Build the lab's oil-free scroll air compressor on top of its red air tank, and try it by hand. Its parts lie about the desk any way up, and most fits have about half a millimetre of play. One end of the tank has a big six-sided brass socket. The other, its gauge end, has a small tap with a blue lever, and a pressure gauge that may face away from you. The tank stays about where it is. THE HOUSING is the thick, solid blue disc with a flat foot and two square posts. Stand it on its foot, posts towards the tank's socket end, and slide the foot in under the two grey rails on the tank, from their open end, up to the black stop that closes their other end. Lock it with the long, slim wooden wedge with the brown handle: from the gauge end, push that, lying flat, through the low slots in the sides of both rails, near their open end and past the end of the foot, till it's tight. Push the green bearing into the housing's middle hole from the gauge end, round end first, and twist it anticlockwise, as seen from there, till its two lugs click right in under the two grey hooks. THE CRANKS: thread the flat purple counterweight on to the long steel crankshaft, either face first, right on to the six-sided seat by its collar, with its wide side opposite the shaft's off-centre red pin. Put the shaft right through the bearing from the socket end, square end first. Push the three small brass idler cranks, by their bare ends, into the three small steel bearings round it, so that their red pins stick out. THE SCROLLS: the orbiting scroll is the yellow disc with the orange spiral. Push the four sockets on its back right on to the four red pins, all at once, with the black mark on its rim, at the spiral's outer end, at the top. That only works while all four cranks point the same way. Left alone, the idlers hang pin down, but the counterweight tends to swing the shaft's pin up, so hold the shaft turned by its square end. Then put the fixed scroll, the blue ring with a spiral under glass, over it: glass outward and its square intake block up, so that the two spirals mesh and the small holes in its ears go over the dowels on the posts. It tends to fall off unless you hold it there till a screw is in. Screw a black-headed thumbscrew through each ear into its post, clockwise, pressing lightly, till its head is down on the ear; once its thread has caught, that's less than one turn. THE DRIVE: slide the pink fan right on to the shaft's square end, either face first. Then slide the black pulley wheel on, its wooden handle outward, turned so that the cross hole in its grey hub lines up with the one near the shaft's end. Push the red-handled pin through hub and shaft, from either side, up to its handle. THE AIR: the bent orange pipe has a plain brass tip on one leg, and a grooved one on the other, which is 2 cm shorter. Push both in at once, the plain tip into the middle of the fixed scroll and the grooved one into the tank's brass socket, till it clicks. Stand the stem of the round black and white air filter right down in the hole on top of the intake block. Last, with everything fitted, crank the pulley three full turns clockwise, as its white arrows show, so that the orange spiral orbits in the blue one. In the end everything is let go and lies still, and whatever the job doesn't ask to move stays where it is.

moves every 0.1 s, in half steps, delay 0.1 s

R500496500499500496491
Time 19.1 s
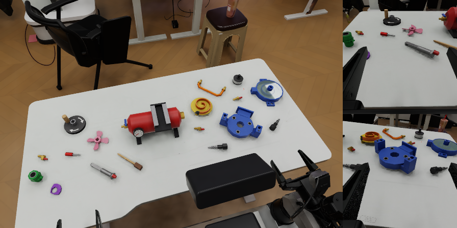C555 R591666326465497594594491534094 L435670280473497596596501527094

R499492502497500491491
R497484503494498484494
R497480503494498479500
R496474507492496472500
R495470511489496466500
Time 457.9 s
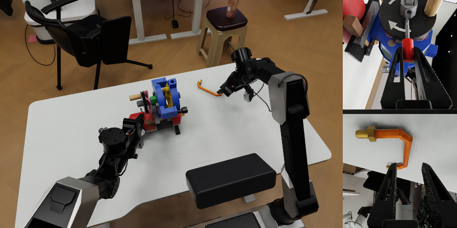C555 R551689414459586531447506415029 L475654354523522595492403525012

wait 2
L498502506
L497502512499498502490
L497502512
L500502506
L499504502
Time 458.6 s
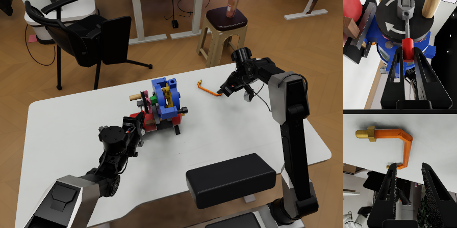C555 R551689414459586531447506415029 L475653356523521595492403524012

hold
hold
hold
hold
L498502501
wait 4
L499500502
L499502504502502501490
L498502506
L498502508
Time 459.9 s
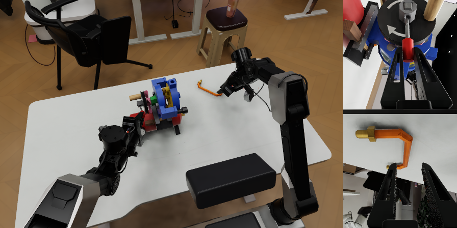C555 R551689414459586531447506415029 L475654356522522595493403524012

L497502510
L496502513
L497504512
L497504512
L496504513
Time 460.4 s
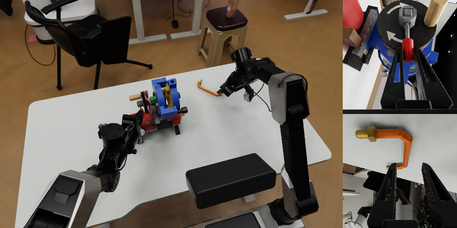C555 R551689414459586531447506415029 L474655359523522595493403524012

L496504513
L496504513
L495506515
L497506512
L496506513
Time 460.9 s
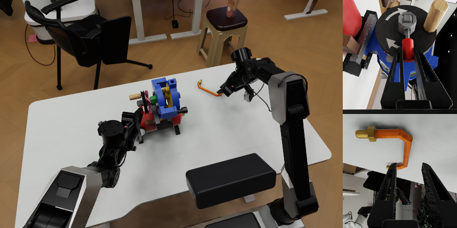C555 R551689414459586531447506415029 L473655361523522595493403524012

L496506513
L496506513
L497504510
L498504506
L498502506
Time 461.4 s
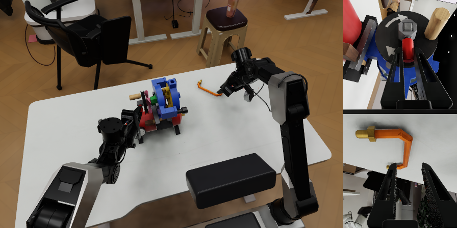C555 R551689414459586531447506415029 L472656364523521595493403524012

L498504506
L498504506
L498502506
L498504506
L499504504
